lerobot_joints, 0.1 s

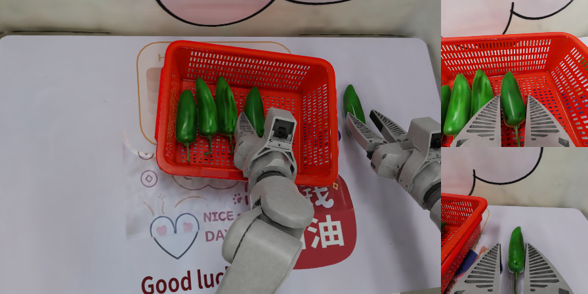R joints -89 -13 16 -128 12 -61 9, 526 -351 60, 77 0 -64, 0 -100 -1, 48. L joints 63 -12 33 -97 -17 63 31, 553 -128 34, 65 -23 -73, -32 -95 1, 51. Camera 328 129 799, 23 -21 -95, -17 -97 18
{"right_j1.pos": -89.0, "right_j2.pos": -12.5, "right_j3.pos": 15.8, "right_j4.pos": -128.0, "right_j5.pos": 12.2, "right_j6.pos": -60.8, "right_j7.pos": 8.5, "right_grip.pos": 40, "left_j1.pos": 63.4, "left_j2.pos": -11.7, "left_j3.pos": 33.4, "left_j4.pos": -97.4, "left_j5.pos": -17.2, "left_j6.pos": 63.2, "left_j7.pos": 30.9, "left_grip.pos": 42}

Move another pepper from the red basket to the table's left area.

{"right_j1.pos": -89.1, "right_j2.pos": -12.6, "right_j3.pos": 15.8, "right_j4.pos": -128.0, "right_j5.pos": 12.3, "right_j6.pos": -60.8, "right_j7.pos": 8.5, "right_grip.pos": 41, "left_j1.pos": 62.5, "left_j2.pos": -10.2, "left_j3.pos": 34.2, "left_j4.pos": -97.1, "left_j5.pos": -20.6, "left_j6.pos": 62.5, "left_j7.pos": 33.0, "left_grip.pos": 42}
